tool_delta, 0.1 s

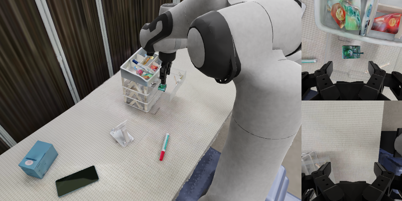R 279 513 821, 2 100 -3, 79 -3 -61, 85. L 71 601 759, 0 100 -1, 31 1 95, 70. Camera 817, 0 71 71, 100 0 0

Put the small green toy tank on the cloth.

L500501519499500500492
